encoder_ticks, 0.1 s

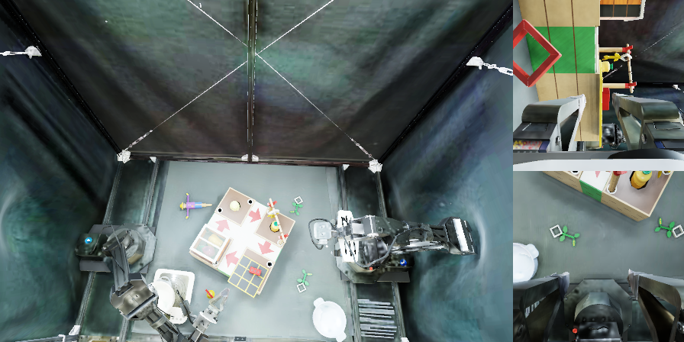R joints 1 -42 25 0 93 1, -3 -291 284, 2 23 -97, 100 0 2, 59. L joints -49 46 3 74 103 129, -153 59 88, 88 -48 0, 0 0 100, 29. Camera -220 -21 1244, 43 -1 -90, 3 -100 3
2055,1573,2332,2043,3104,2061,59,1492,2574,2081,2888,3219,3515,29

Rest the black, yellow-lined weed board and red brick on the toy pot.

2055,1573,2332,2043,3104,2061,60,1494,2565,2083,2889,3223,3516,28
